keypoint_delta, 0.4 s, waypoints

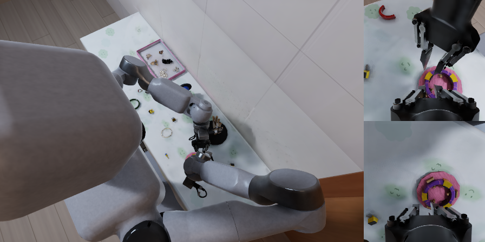R 100 1034 183, 15 96 23, -86 2 51, 22. L 99 1039 218, 4 86 -50, -100 0 -9, 16. Camera 1105, 0 93 38, 100 0 0

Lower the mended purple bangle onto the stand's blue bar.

R496494497495500500503500496 L504489504497501500506500501
